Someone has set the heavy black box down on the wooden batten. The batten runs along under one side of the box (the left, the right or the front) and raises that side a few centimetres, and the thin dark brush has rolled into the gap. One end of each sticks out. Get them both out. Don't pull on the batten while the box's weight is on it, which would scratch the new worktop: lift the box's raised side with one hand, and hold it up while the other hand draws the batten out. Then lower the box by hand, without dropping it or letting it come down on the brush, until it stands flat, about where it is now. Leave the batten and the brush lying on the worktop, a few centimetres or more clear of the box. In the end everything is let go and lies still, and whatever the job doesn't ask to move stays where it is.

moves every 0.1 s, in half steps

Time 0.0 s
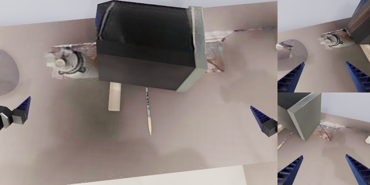C572 R592668301461556573589501546104e619639187 L411672307517559579598498480103e392674207

R486516505 L508508506508496500487
R470532507500498502500 L515514513514492499487
R454546506 L525524513518490499479
R452548510500498504500 L527522517522490499485
R444552511500496504494 L535528516522490499480
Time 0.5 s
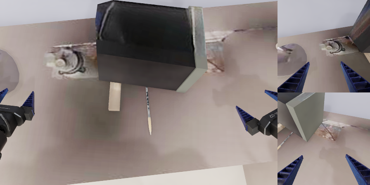C572 R584678303460555573588503547103e619640188 L415676312509545589599501489075e402684201

R442556511498496502494 L535530520524490501486
R434560509498496502494 L539534520524492501479
R430560509 L539536522524492501485
R426560506496498502494 L541538524522496501480
R422556506494498502500 L541544526520498501486
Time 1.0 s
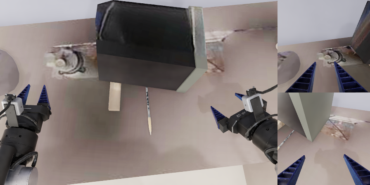C572 R569693307459556572588505546093e620643196 L424683318502522598600504497043e421695192

R420550504494500500495 L541546528518504501480
R418546502494502498500 L543548528516508501486e499498484
R414536496492504496494 L541548528510514504480e466490498
R412528494490506496495 L545550528506522506486
R412516492488508495494 L542544530504526506479
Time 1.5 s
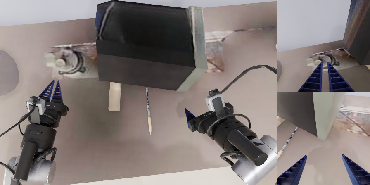C572 R550704306467564569592505539085e614659211 L436693326514510598599508485009e418692192

R415512490486510495500 L542546530500532504485
R415500488486510493495 L542542530496536506500
R417498484484512491500 L540542530494540508500
R421490484484512493495 L537540528494542510500
R425486482482514493500 L531542527493542512500
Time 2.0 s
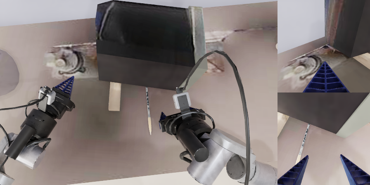C572 R530706302481577560597504525077e597672238 L447703333548513587587510451000e393672212

R435484485482516491495 L531540523491544514500
R435482485484514493500e438436623 L525536525491544516500
R443484485484514493500e470386622 L523532523493542516500
R458484492487512489500 L517530523495538518500
R462486492488510493500 L515526521497532516500
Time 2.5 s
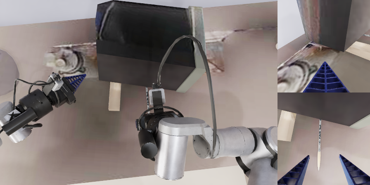C572 R516702297493587549599501511073e580658264 L456711338574525563561514422000e394650241

R465488490488510495500 L513520519499528512500
R480492497494506496500e475458527 L503510514500514508500
R494494502 L494504508
L496502500
hold
